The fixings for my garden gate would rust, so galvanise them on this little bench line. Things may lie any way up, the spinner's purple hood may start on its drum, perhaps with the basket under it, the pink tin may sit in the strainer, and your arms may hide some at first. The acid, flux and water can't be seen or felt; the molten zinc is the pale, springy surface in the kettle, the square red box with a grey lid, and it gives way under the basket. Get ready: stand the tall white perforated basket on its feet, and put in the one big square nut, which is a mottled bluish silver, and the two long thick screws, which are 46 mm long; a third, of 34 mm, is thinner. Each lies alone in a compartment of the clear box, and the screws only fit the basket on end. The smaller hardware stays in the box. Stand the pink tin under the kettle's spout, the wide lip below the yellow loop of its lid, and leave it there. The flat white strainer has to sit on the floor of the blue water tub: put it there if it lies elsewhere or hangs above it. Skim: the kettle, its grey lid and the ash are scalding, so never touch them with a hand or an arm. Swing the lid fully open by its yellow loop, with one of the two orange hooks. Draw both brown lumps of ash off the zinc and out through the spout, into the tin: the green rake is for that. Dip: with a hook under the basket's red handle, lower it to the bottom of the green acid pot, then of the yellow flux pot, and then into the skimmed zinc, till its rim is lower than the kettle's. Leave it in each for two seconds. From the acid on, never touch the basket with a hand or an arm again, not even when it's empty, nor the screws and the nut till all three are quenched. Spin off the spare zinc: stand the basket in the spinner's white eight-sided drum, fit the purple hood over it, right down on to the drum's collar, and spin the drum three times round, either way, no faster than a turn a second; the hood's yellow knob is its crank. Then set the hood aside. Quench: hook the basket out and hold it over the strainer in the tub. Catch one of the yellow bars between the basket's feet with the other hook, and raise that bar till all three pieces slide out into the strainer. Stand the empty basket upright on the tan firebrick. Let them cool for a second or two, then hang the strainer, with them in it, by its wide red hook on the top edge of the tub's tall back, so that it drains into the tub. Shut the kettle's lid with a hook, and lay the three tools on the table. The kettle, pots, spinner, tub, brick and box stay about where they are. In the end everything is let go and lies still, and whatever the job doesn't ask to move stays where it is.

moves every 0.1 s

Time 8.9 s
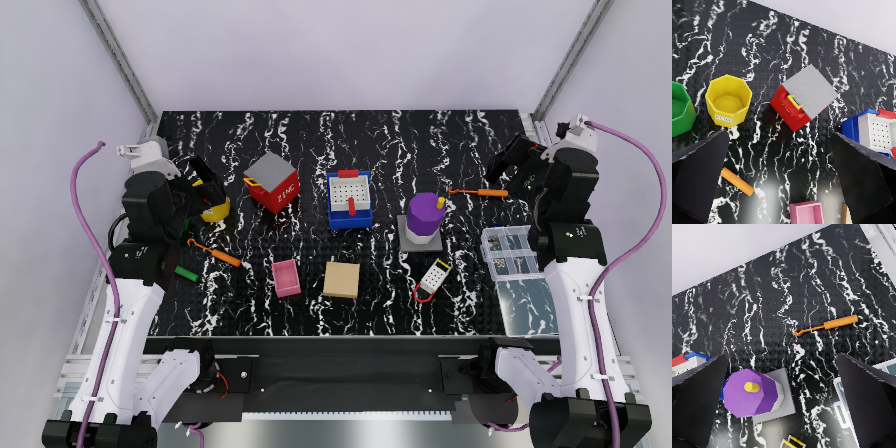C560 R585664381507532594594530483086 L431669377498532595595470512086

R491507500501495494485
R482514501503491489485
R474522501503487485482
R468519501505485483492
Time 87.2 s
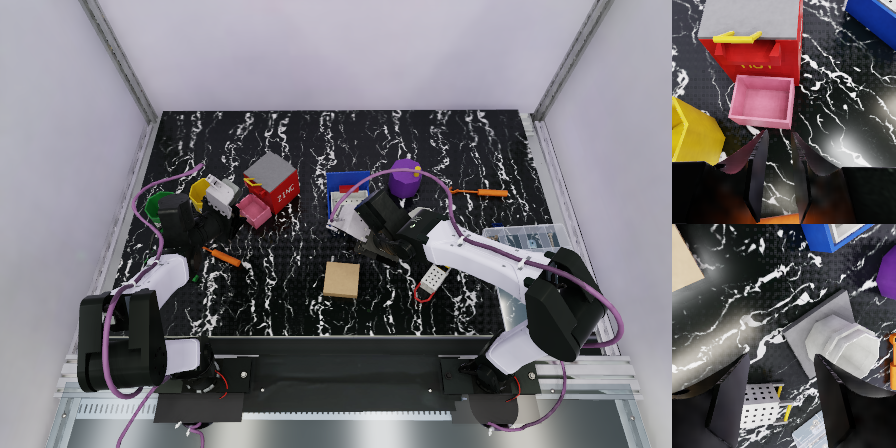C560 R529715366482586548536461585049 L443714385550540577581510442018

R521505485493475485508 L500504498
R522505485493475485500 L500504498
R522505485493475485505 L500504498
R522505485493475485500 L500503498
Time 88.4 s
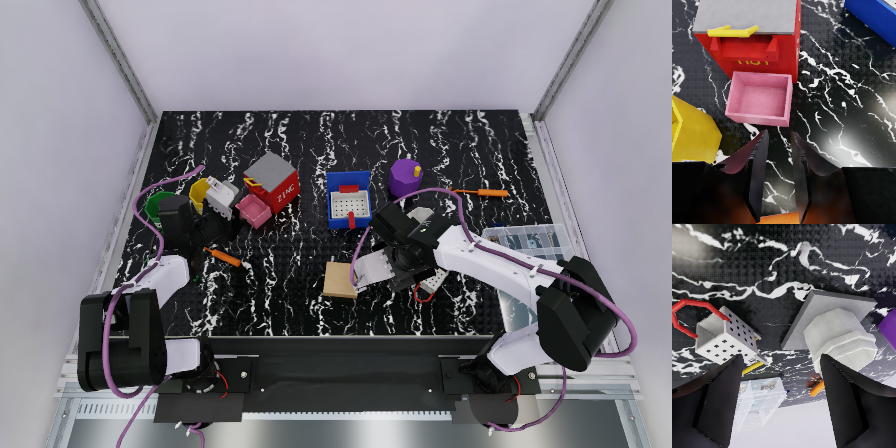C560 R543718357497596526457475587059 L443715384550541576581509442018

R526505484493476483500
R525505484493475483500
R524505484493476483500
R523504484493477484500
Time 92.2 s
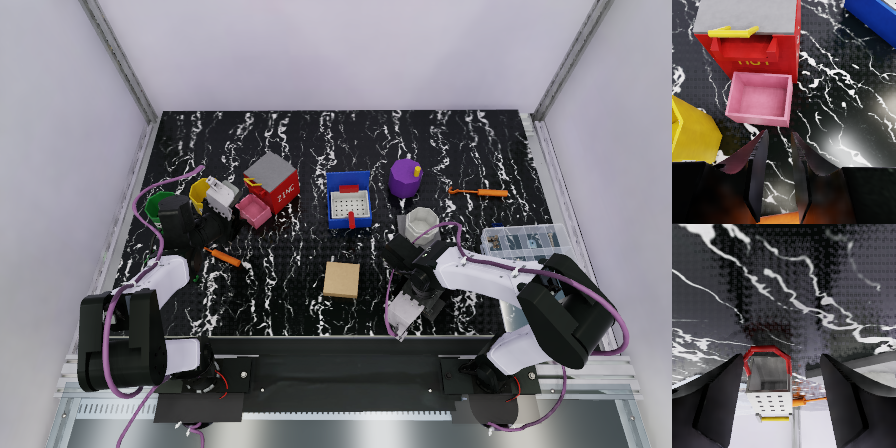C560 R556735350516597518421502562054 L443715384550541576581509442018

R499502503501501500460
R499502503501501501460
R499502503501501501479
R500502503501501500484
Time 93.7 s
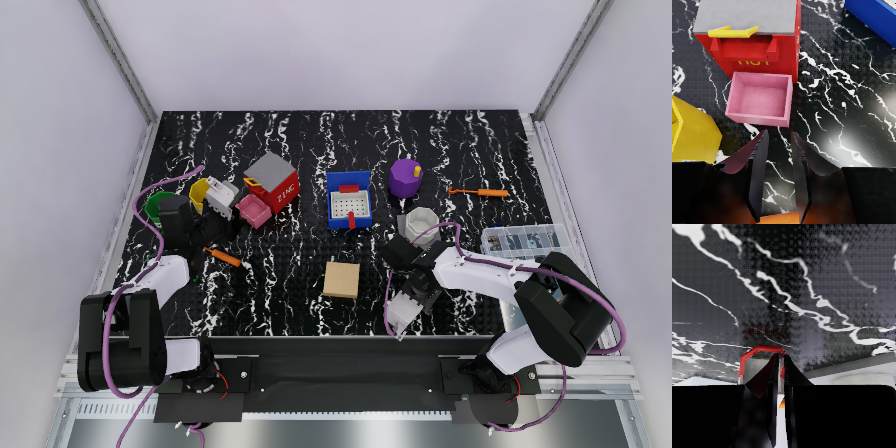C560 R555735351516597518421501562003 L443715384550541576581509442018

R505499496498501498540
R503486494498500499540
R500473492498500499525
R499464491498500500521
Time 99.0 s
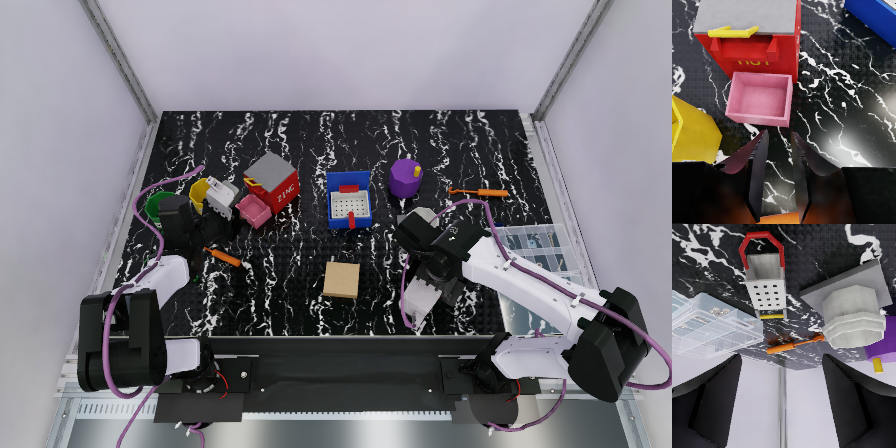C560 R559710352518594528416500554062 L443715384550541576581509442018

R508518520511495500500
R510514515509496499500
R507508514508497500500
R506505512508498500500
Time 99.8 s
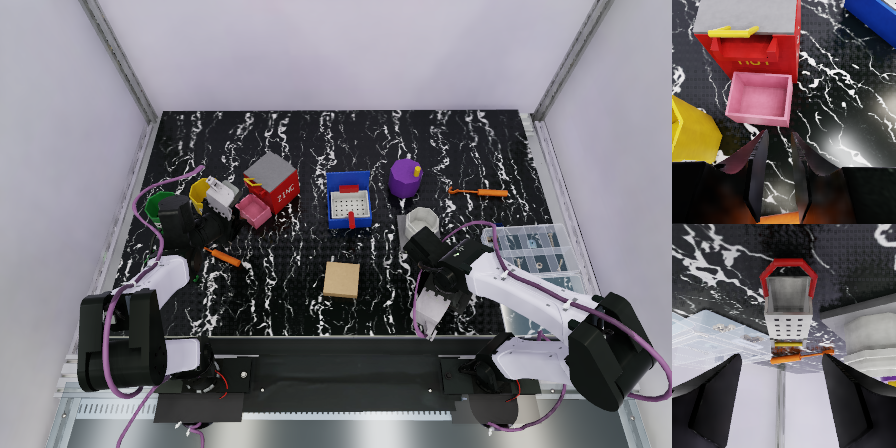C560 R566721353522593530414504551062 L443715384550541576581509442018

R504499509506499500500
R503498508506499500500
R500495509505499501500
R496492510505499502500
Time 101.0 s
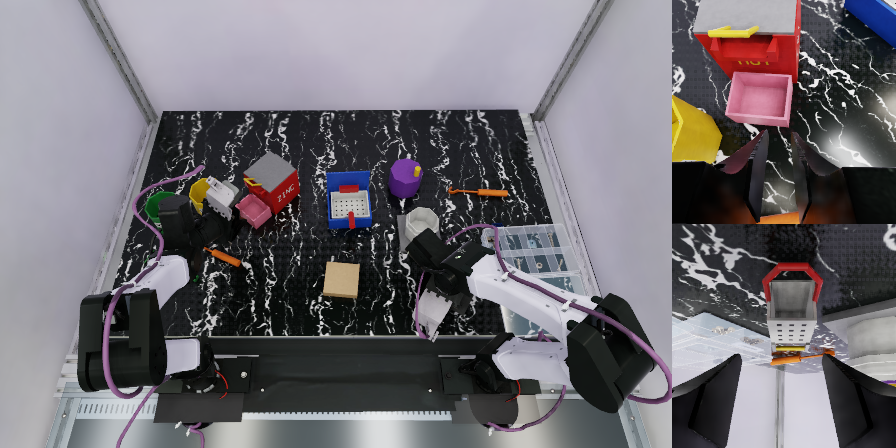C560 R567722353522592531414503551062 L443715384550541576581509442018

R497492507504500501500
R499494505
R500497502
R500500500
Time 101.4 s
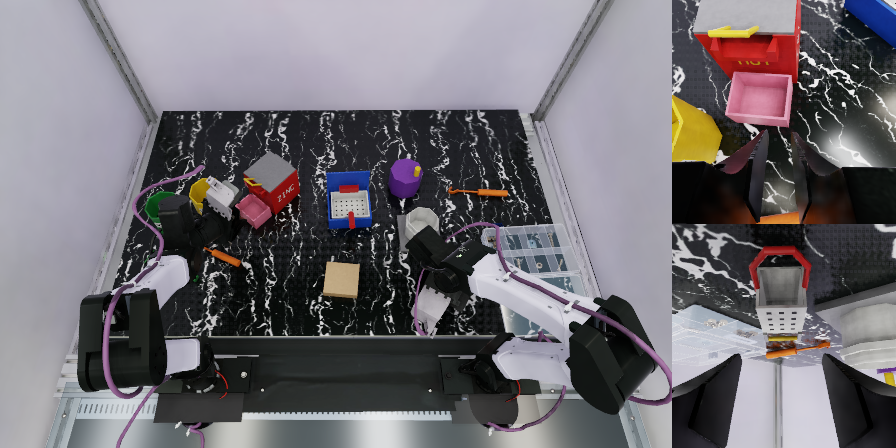C560 R566720355521591535414501551062 L443715384550541576581509442018

hold
hold
R497512507502500502500
R495522514504500503500
R495525515504500503500
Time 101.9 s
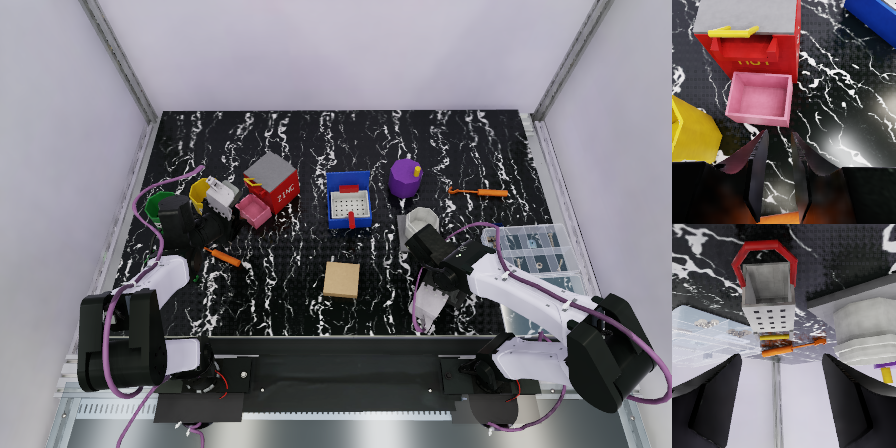C560 R565721358519591538414497551062 L443715384550541576581509442018

R499532509
R501529504
R503528502499499499500
R504522499
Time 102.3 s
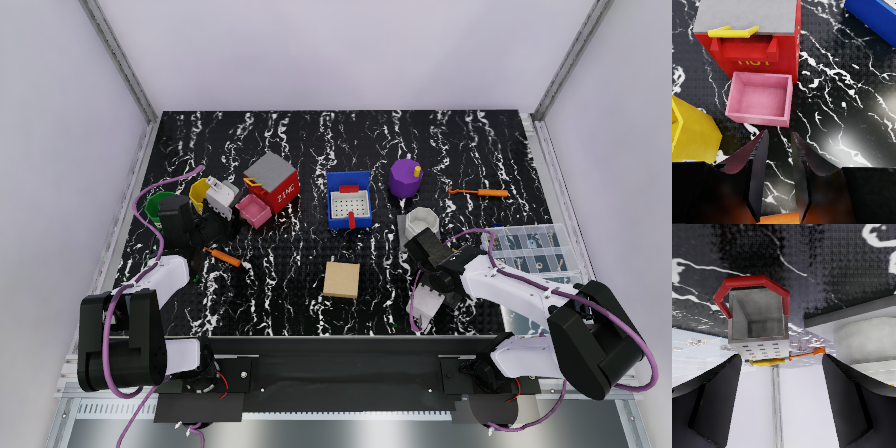C560 R565727361519590540414496551062 L443715384550541576581509442018

R504521496497499498500
R505523491495499499500
R506526488493499499500
R506529485491499499500
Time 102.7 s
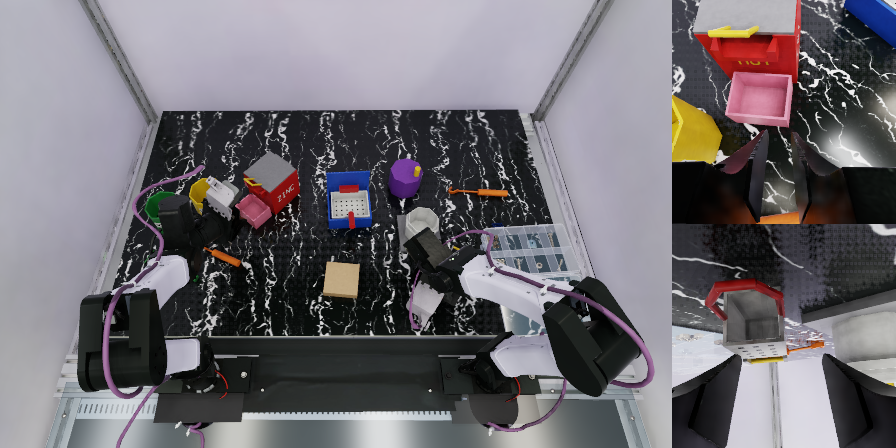C560 R565727362520588543414495551062 L443715384550541576581509442018

R506531483489499499500
R506532481488499499500
R506531480488500500500
R506529478488500501500
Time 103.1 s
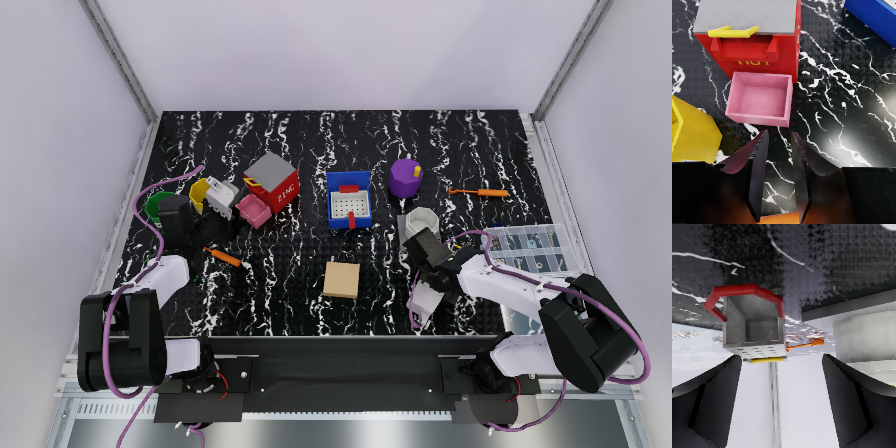C560 R566727364523586545414496550062 L443715384550541576581509442018

R506529477488500501460
R506529477487500501460
R503529478487500502460
R498528480488499504476
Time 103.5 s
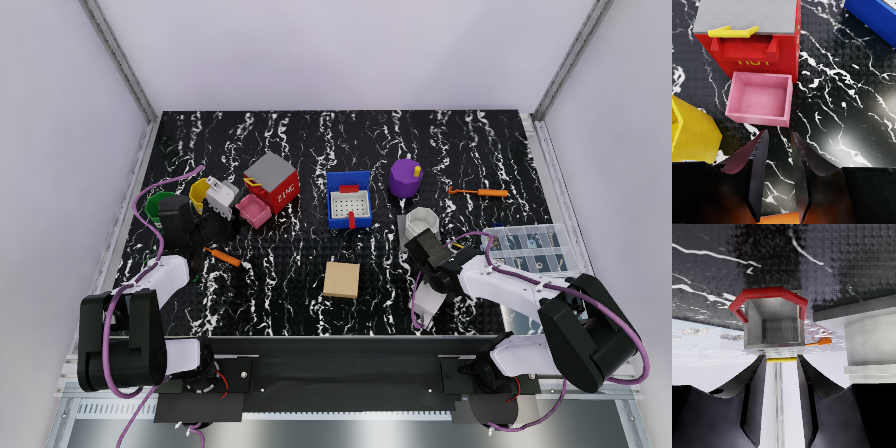C560 R568728363526586544415499552021 L443715384550541576581509442018

R497528480488499504480
R496527480488498505492
R497527479487498504500
R497527480488498504500
R497527480488498504500
R497527480488498504500
R496527480488498504500
R496527480488498504500
R497527480488498504500
R497527480488498504500
R497527480488498504500
R497527480488498504500
R497527480488498504500
R499528477486498503540
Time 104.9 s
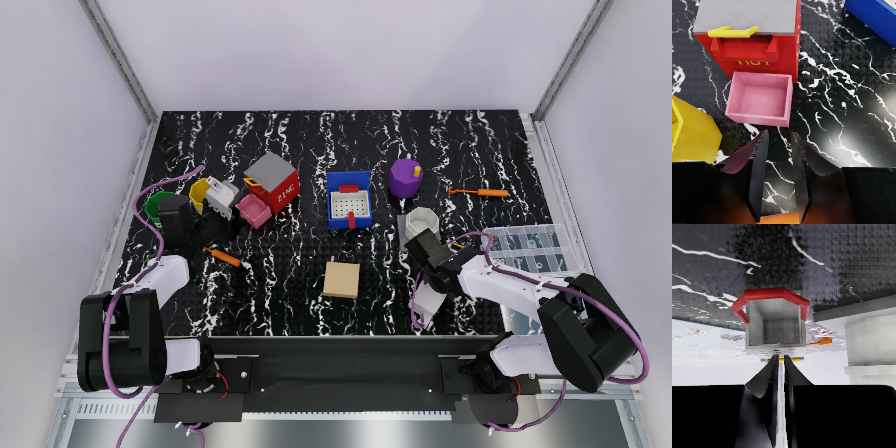C560 R568728363526586545415499552003 L443715384550541576581509442018

R501528474485498502540
R499516471484498502540
R502504464482499500526
R503495461482499499522
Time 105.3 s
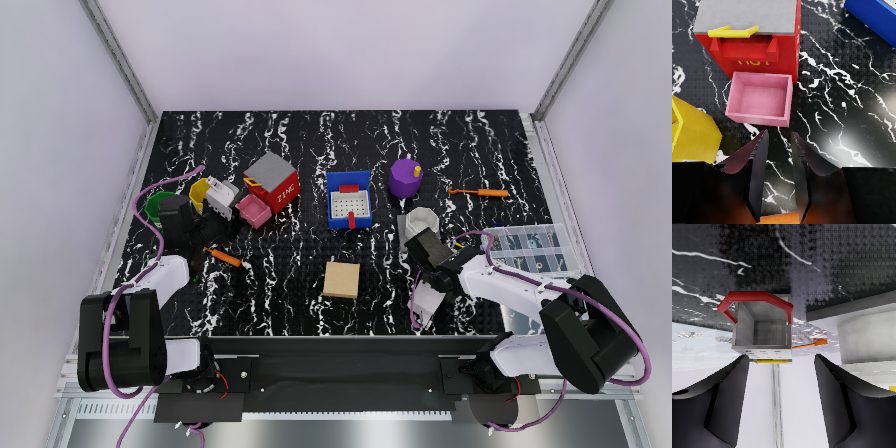C560 R567728362523588542414498551056 L443715384550541576581509442018

R503486465485500499513
R498474480494500501500
R493466492500501504500
R495478494500501503500
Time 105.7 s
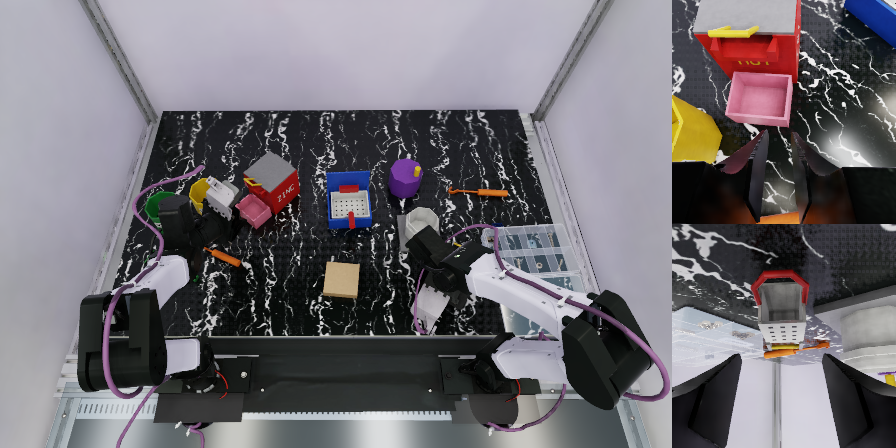C560 R566721357521590537414499550062 L443715384550541576581509442018

R499491493
R502502491497501500500
R502504491497501499500
R501503493
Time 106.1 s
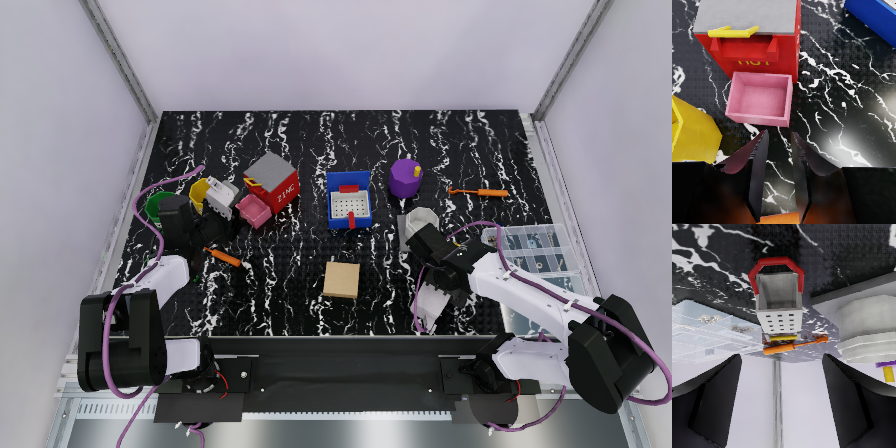C560 R566719357521591537414499551062 L443715384550541576581509442018

R501503493
R501503493
R501503494
R501503494
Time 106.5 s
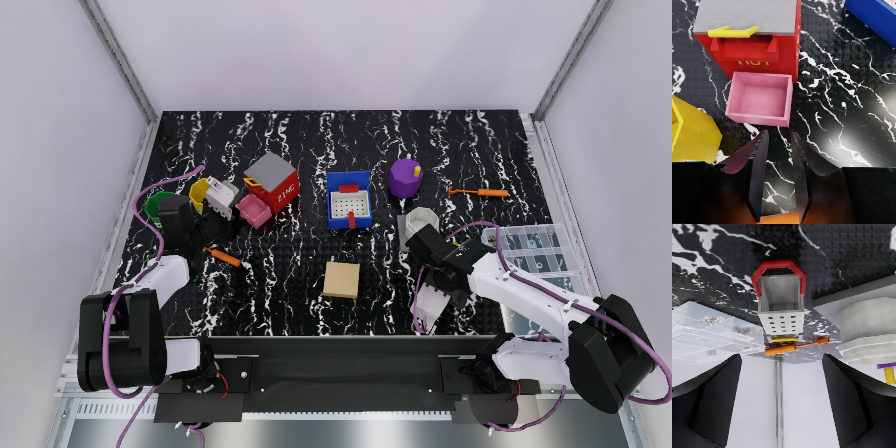C560 R566720356521591536414499551062 L443715384550541576581509442018

R501502496
R501502497
R501502498
hold
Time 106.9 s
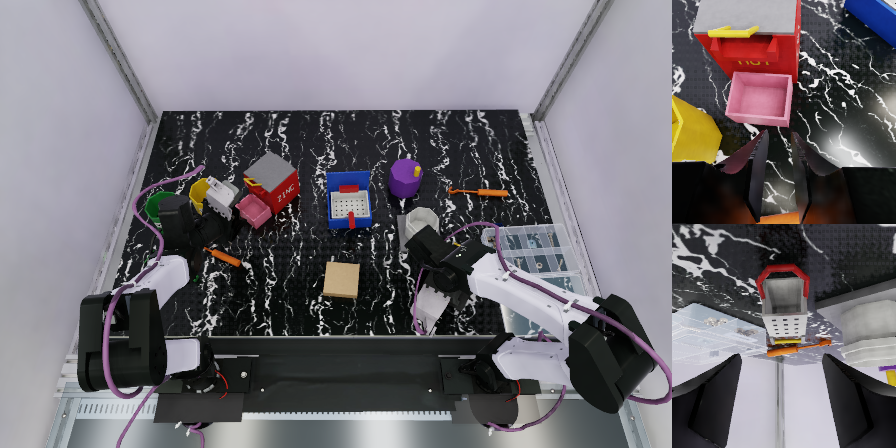C560 R566720355521591535414500552062 L443715384550541576581509442018

hold
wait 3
R503495501502506505500
R507491501504513510500
R510486502505519514500
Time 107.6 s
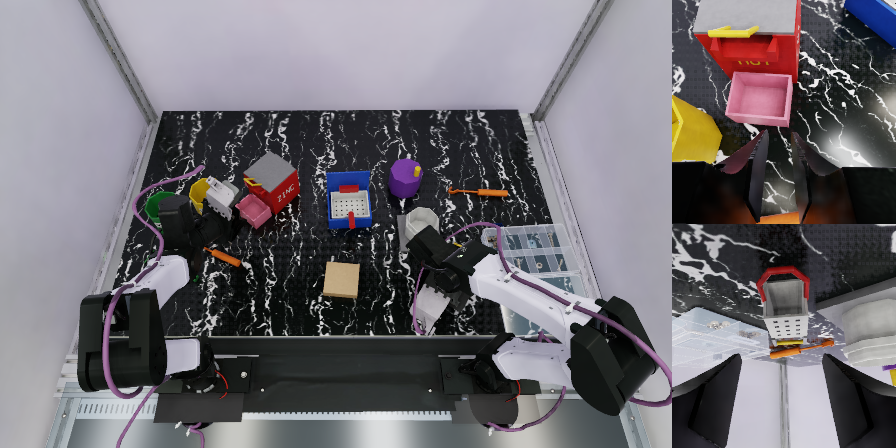C560 R567720355519592535417496555062 L443715384550541576581509442018

R513483502506523517500
R513481504506524517500
R510479506507523518500
R507476508509522518500
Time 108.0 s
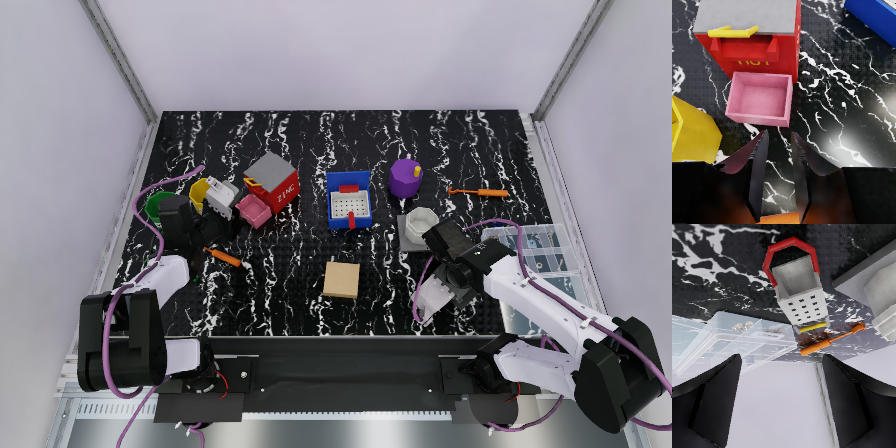C560 R572717354515593535432484572062 L443715384550541576581509442018

R506476509509522518500
R507476509509522518500
R508475509509522519500
R508475510510522519500
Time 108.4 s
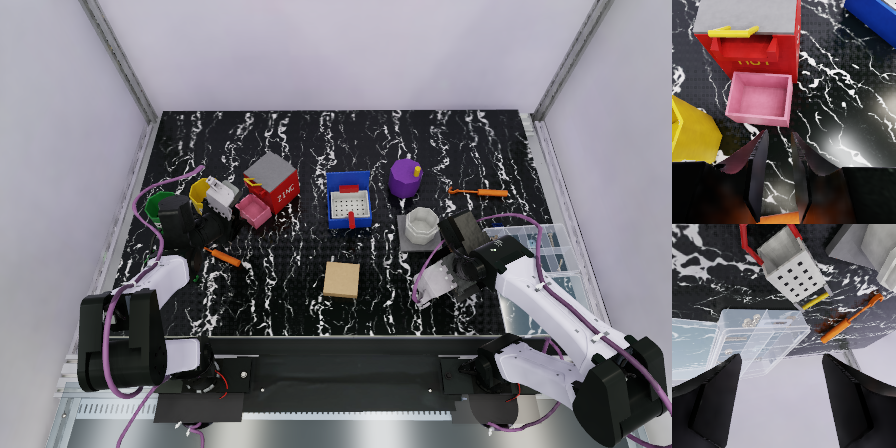C560 R575712355509592538452470582062 L443715384550541576581509442018

R507474509510522519500
R506474510510522519500
R506474510510522519500
R507474511510522518500 L513499496497493500500
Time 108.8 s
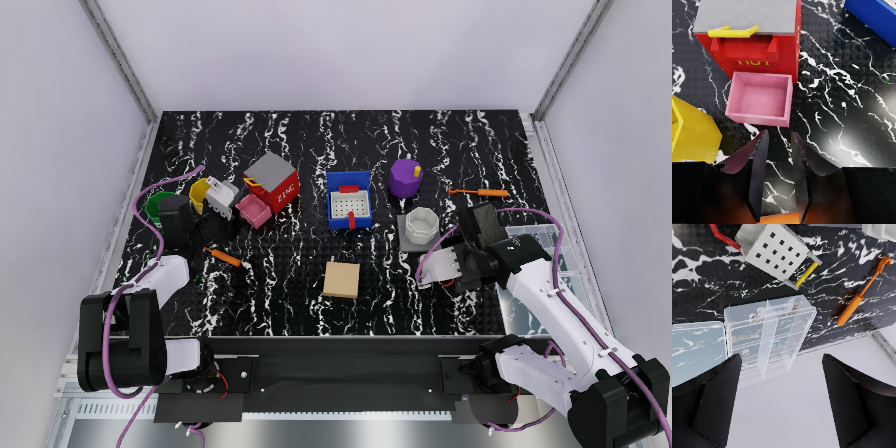C560 R578708356504590543475459588062 L443715385550541576581509442018

R507474510510521518500 L527498492494487500500
R504477510509516514500 L527498492494487500500
R503478510509514513500 L527497492495487499511
R502479510509513513500 L520499495495487499511
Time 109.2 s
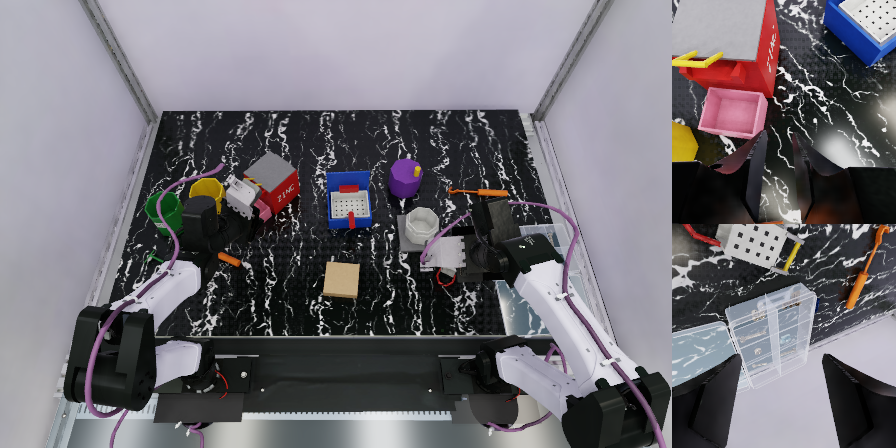C560 R580705356501589546492454588062 L454712383547542578583509445021

R504477511510514514500 L527496495496488499508
R505475513511515514500 L536493494497492499506
R504473514511515514500 L536490496499492498505
R504473514511515514500 L537487499499491498500
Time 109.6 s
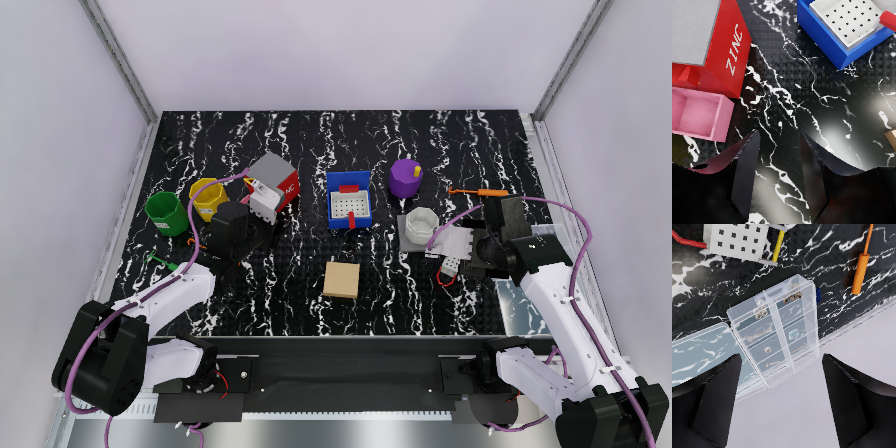C560 R582703356500587549509451587062 L465713378544546577585507447033

R502476514510511511500 L524489503500492498500
R502477513510511511500 L525492502499492499505
R503476514511512511500 L526495500499493499505
R505473515512514512500 L536494498499493499500
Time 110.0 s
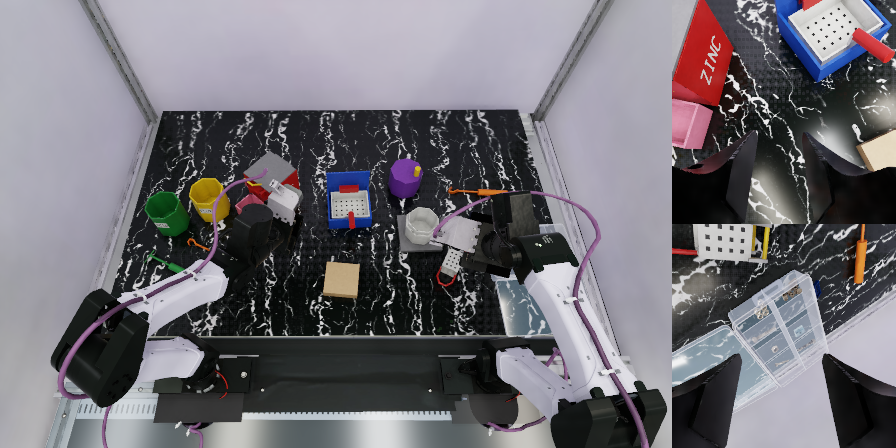C560 R584700356498585552525450583062 L476711376542547578586507450038

R503474515512511510500 L530493499499496498500
R503473515512511510500 L528493500499494498505
R503473516512511511500 L529494499499494498505
R506470517513514512500 L538495496499494499500
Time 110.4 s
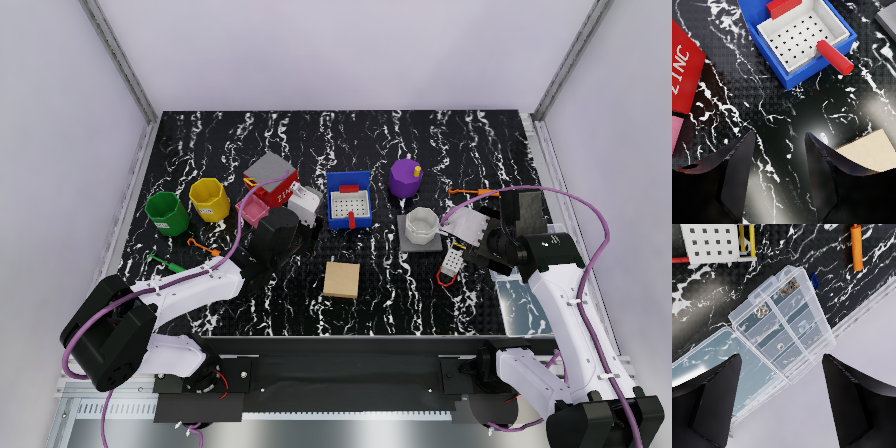C560 R585698357498584555537450578062 L487711373542548577586505450042

R504472516512511510500 L532496496499496499500
R504473516512511510500 L529497497499495499507
R504473516513511511500 L529498498498494499507
R506471516514513512500 L538499495498495500505
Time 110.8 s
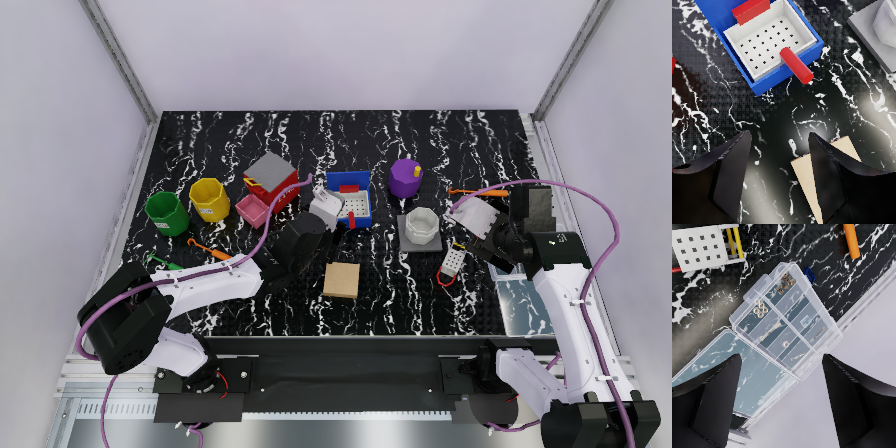C560 R587696357498582557549451572062 L497711371542550576586504450048

R507469517514515512500 L546501491497496500506
R506467518515515512500 L544502491497496501506
R506466519515515512500 L539503492497494501505
R507467518515515512500 L539505492497494501505
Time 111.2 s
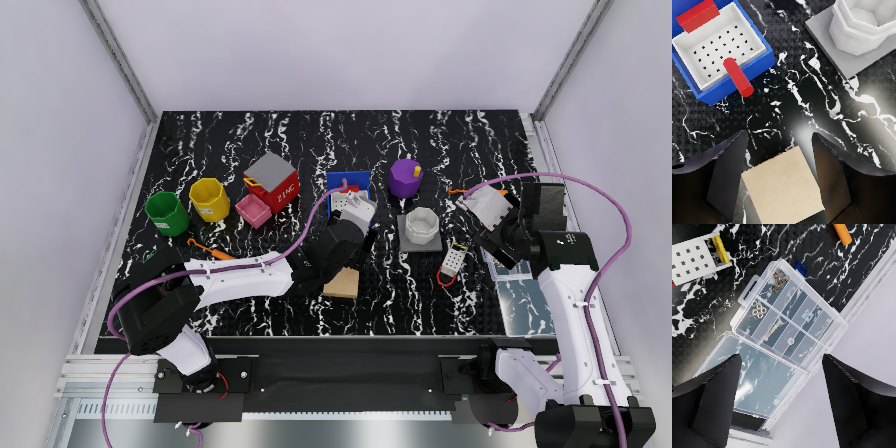C560 R589693357499579561563453562062 L512712366542553574586503448054

R508468518515515513500 L539506491497494501505
R508468518515515512500 L539507491497495502500
R508468518515515512500 L539507491497495502500
R508467519515515512500 L539507491498495502500
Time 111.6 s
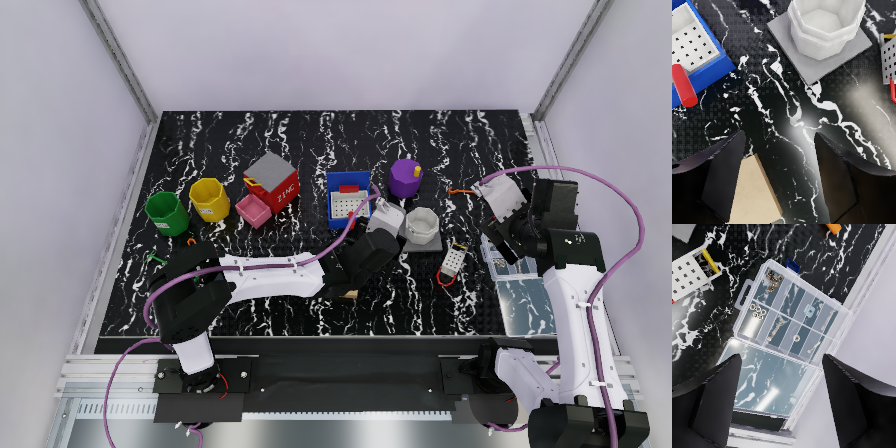C560 R591690358501577564576458549062 L526714362541556572586503449058

R508467519515515512500 L539508491498495502500
R509467519514515512500 L539510490498495502500
R509468520514515512500 L539511490497495503500
R509470520513515511500 L536511491497495503500
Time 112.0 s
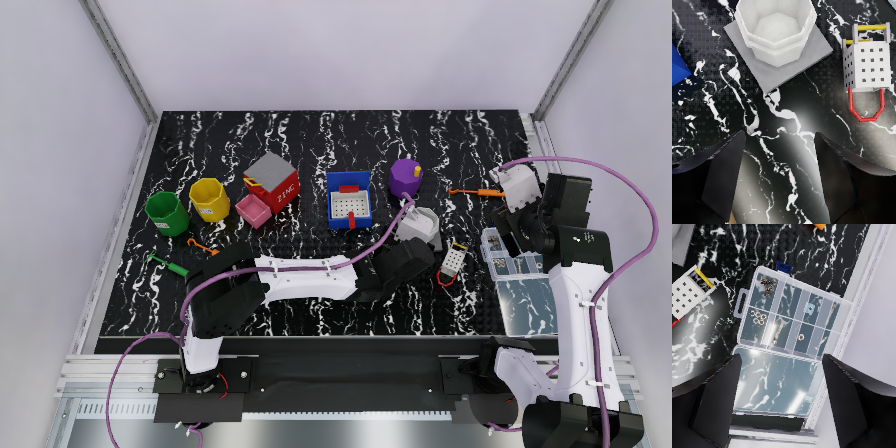C560 R593687359503574567585463537062 L538716359541558571586502449058

R510470519514515511500 L537511491498495503500
R510468518514515511500 L536513491498495503500
R511467518515515510500 L535513491499495503500
R511466518515515510500 L536512492500496502500
